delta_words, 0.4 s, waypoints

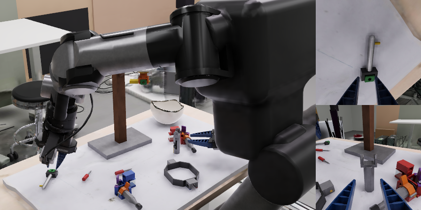R 122 703 1334, -96 15 25, 25 0 97, 39. L -330 708 1171, -23 97 8, -97 -24 2, 23. Camera 768, 0 40 92, 100 0 0

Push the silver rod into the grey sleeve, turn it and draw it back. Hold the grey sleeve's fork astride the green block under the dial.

R right 1 up 1 tipaway 0 open 1 L left 4 up 2 away 2 tipnear 1 cw 5 tipleft 1 open 1
